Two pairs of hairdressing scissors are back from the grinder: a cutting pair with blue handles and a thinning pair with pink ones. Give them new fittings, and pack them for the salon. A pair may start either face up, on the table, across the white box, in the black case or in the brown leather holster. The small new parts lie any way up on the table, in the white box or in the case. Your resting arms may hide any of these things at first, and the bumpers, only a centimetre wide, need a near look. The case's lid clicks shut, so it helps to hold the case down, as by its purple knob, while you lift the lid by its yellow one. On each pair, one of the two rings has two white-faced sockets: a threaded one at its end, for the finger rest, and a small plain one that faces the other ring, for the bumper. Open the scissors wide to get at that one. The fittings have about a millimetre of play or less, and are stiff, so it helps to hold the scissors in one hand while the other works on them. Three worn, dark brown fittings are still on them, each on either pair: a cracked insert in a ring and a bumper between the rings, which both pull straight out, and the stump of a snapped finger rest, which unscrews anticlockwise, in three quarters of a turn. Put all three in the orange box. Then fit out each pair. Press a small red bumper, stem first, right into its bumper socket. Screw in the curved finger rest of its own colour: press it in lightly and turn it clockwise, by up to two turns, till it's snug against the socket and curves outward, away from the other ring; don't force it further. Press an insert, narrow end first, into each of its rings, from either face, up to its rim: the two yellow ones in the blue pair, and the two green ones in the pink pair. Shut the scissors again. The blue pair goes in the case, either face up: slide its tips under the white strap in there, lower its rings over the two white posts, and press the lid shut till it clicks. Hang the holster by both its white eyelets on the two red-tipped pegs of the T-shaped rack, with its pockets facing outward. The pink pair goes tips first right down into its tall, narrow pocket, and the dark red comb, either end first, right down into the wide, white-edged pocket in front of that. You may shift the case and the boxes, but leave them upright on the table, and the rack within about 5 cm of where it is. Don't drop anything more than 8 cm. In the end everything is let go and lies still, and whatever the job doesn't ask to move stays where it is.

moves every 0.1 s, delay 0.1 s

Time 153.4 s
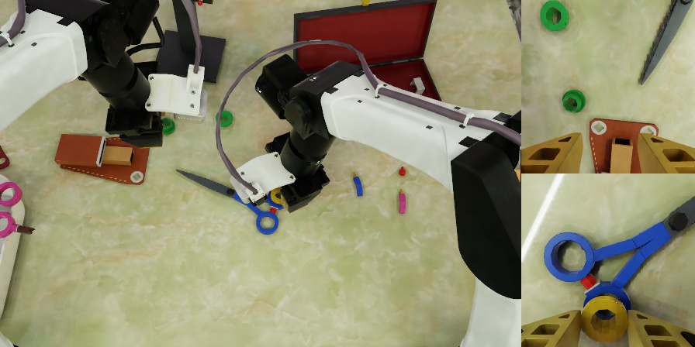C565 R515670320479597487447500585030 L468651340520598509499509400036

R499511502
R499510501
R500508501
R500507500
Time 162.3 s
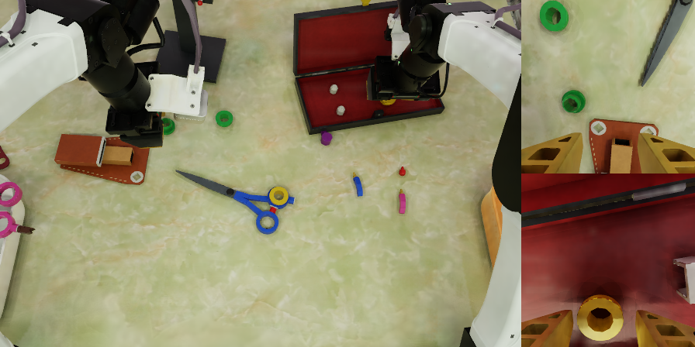C565 R565671370500597525600499503035 L468651340520598508499509400036

R500500499500500500471
R500500499500499500471
R500500499500500500471
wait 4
R501475495 L489497504501494500500
R502449490 L479493509503488500500
R495446484 L481493508503488500500
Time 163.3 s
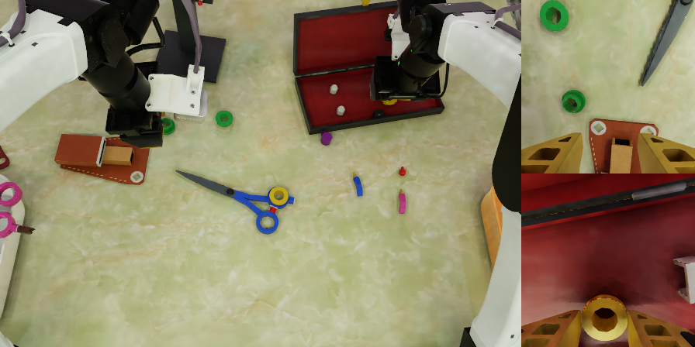C565 R565671370501597525600499503029 L467651340520598508501509400036

R488443482 L485494505503491500500
R474444473503500501490 L493494501503495500500
R463450462 L495494499502497501500
R453468447501500500490 L495494499502498501500
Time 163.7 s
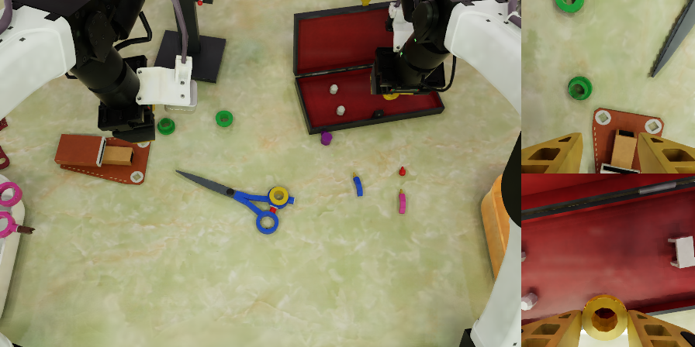C565 R559658364500596526600499504029 L464651342520597510508509401036

R449482439 L495494499502498501500
R449488438501503500490 L495494499502498501500
R449486446504505501490 L495495499
R450481453507506502490 L496497500
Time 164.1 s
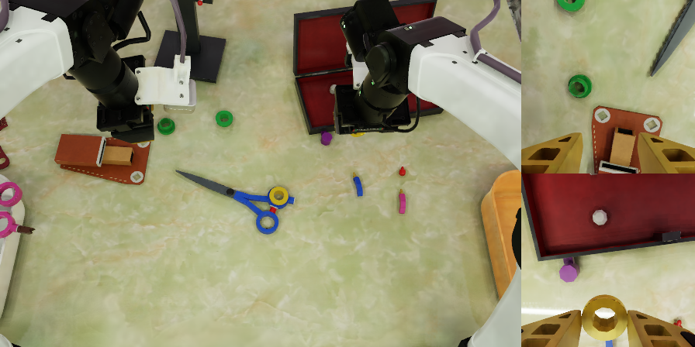C565 R543658343501598521600497508029 L463650341520597511509509401036

R449479456508506502490 L497500501
R448480456508507503490 L499501501
R448483453507507503490
R454495455506508503490
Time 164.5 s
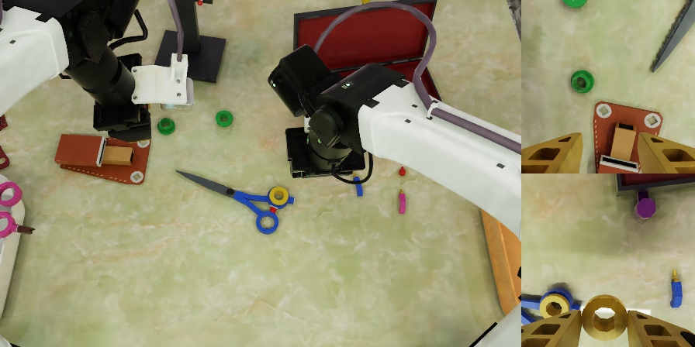C565 R523658324501597524599496510029 L463650341519597512510511401036

R459504459505508502490
R471511471505508502490
R477514482505508502490
R488511494504507502490
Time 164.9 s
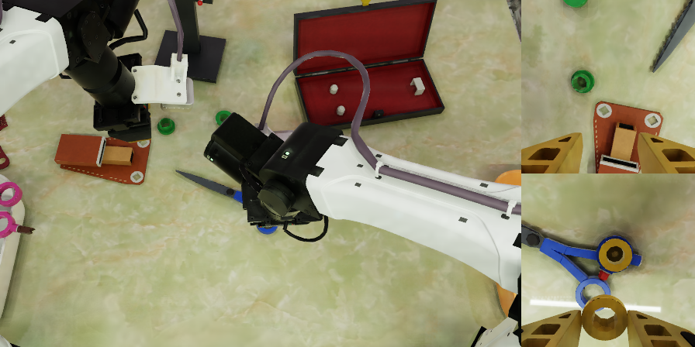C565 R512661311501597526600497508029 L463650342519597512510511401036

R494505501503506501490
R497497505503504501490
R497495506503503501490
R498495505503502500490
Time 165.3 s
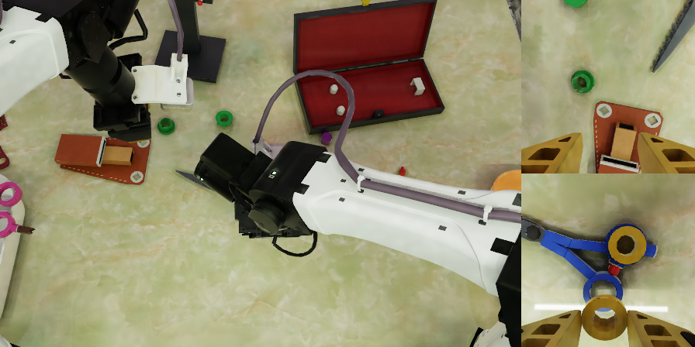C565 R510664309501596527600498504029 L463650342519597512510511401036

R498495504
R498495503
R498496502
R497496502
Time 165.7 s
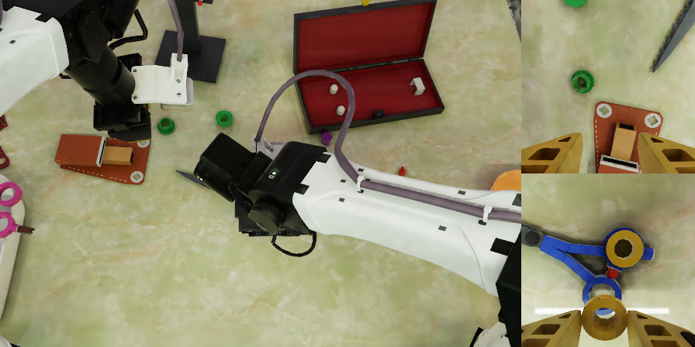C565 R511664310502596529600497502029 L463650342519597512510511401036

R497496502
R498497501
hold
hold
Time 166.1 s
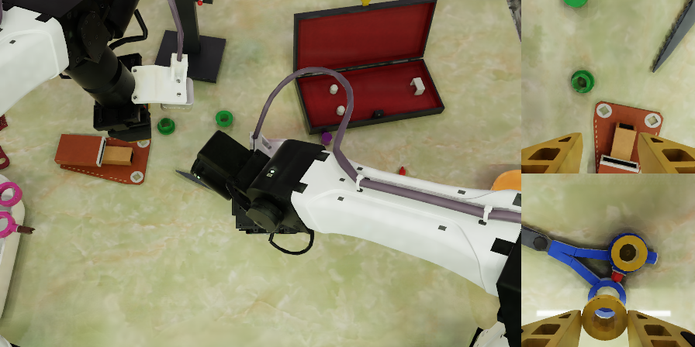C565 R510663310501595530600498502029 L463650342519597512510511401036

hold
R501504499497500500490
R501507499496500500490
R501510498495500500490
R501511498494500500490
R500508498494499501490
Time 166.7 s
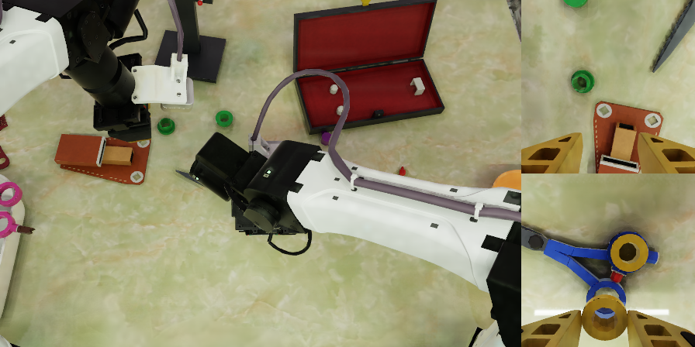C565 R510665310503596529600496502029 L463650342519597512510511401036

R499508498495499502490
R499508498496500503490
R499507498496499503490
R499507497496499502490
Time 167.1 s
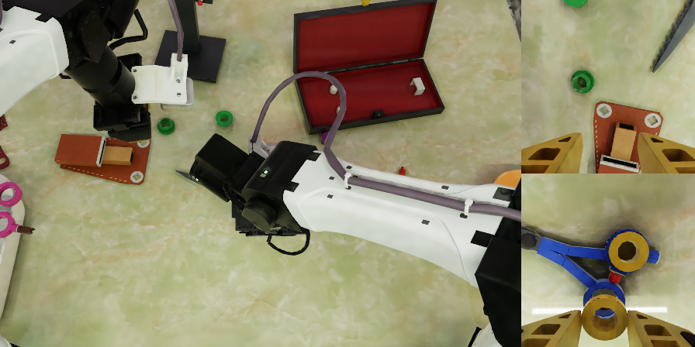C565 R510666310504596528600496502029 L463650342519597512510511401036

R499507497496499502490
R500507497496499502490
R499506498496499503490
R499506498496499503490
R500506498497499502490
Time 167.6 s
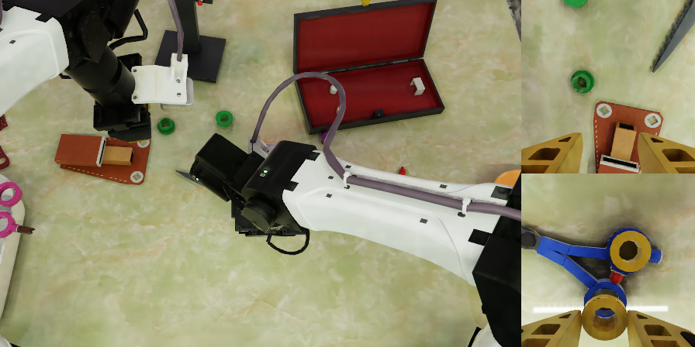C565 R510667310503596527600497502029 L463650342519597512510511401036

R501505497
R502504497
R502503498
hold
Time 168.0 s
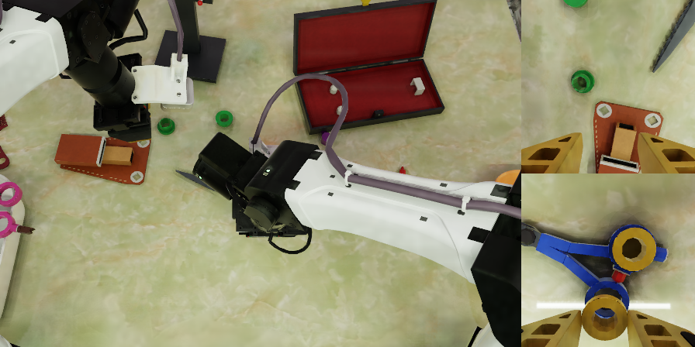C565 R510668309501597524600498503029 L463650342519597512510511401036

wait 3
R501501501
R501502503
R500505503
R500508502
R500507501
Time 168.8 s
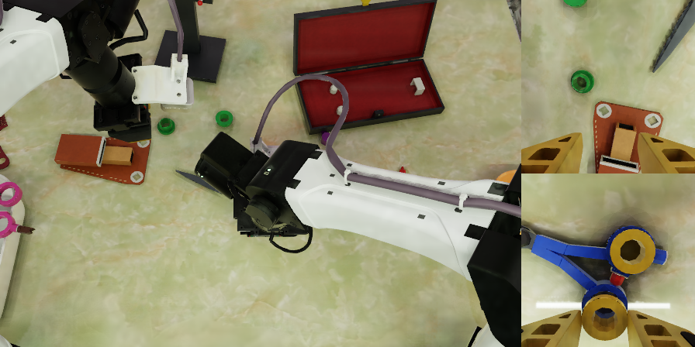C565 R510669310501597524600498503029 L463650342519597512510510401036

R500507500
R500507500
R500508500
R500507500
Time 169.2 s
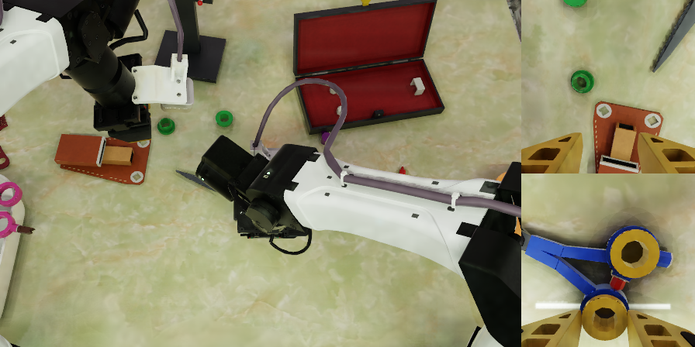C565 R510671310501597524600498503029 L463650342519597512510510401036

R499506500
R500504500
R500504500
R500504500
R500504500
R500504500
R500504500
R500503500
R500503500
R500503500
R500503500
R500503500
R500502500
R500500500
R500500499500500500514
R500500499500500500513
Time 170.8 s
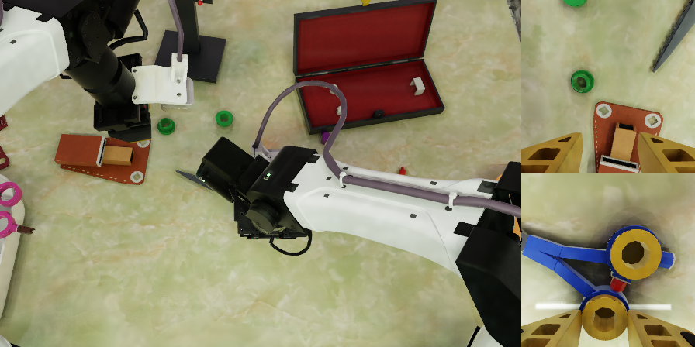C565 R510671310501597524600498503030 L463650342519597512510510401036

R500500500500500500511
R500496500
R499492501
R499492501
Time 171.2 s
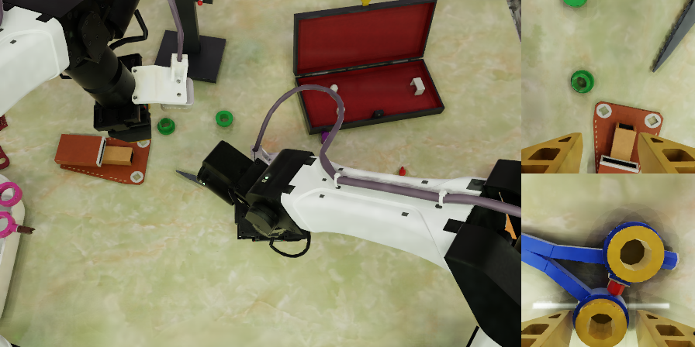C565 R510674310502597523600497503041 L463650342519597512510510401036

R499471501 L483495500502493500500
R499450501 L467491500503486500500
R503458512494510502500 L469491499503487500500
R509476521487520503500 L478488498503491500500
R520494525479528502475 L492486499504496500500
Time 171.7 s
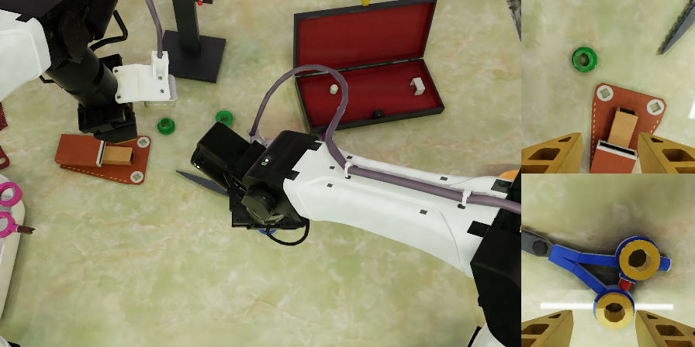C565 R508663316498597524600503497041 L455650342518598513521509403036

R525505521472532500475 L497489498504498501500
R517505504477523499487 L497490498503498501500
R509500491484513499500 L497490498503499501500
R504498482489506499500 L497491498503499501500
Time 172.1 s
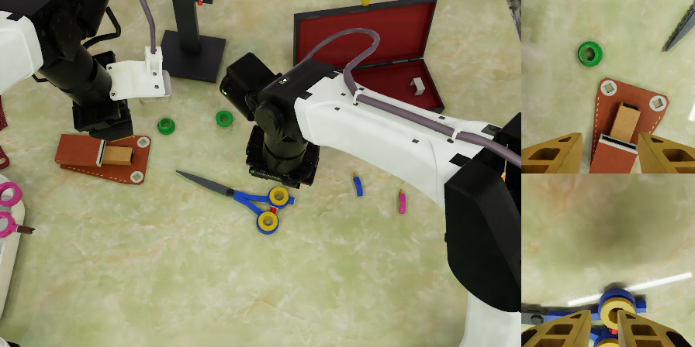C565 R514665326500600507596502471017 L455649342518597515523511403036

R501497483492503499500 L497494497
R500497487494503499500 L498499498
R500497489495502498500 L499502499
R500497491496502498500 L500503500
